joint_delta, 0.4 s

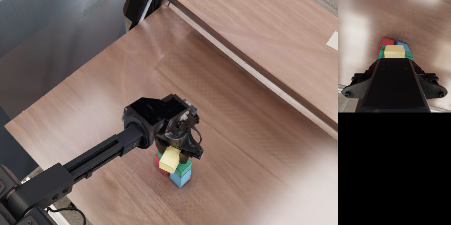R joints 3 -8 29 0 68 -18, 251 12 111, 0 -1 -100, 36 -93 1, 28. Camera 52 -195 829, 30 34 -89, 74 -67 0

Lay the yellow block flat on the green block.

R497497503503495496513
